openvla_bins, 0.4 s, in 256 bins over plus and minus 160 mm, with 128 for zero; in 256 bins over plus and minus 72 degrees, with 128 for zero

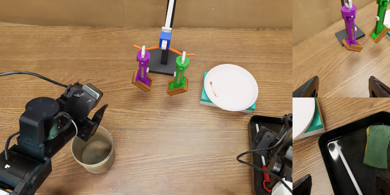R 362 120 773, 25 -17 95, 89 43 -16, 72. L -127 9 661, 42 -49 76, 82 57 -8, 56. Camera 867, 1 -46 -89

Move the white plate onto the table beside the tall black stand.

168 146 164 106 124 147 191 212 110 155 122 126 159 106
